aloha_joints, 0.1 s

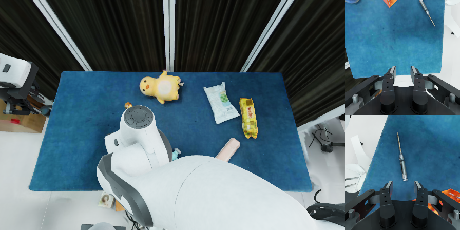R joints 36 10 13 -137 20 151 -129, 326 156 112, -9 20 -97, 90 43 0, 44. L joints 23 -15 0 -132 0 117 69, 422 437 309, -1 0 -100, -100 0 1, 32. Camera 197 5 833, 39 1 -92, 6 -100 2
[0.410, -0.267, 0.005, -2.312, 0.003, 2.036, 1.198, 0.37, 0.630, 0.176, 0.219, -2.399, 0.352, 2.635, -2.254, 0.52]

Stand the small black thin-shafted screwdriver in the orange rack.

[0.410, -0.267, 0.005, -2.312, 0.003, 2.036, 1.198, 0.37, 0.602, 0.253, 0.252, -2.342, 0.376, 2.622, -2.408, 0.52]
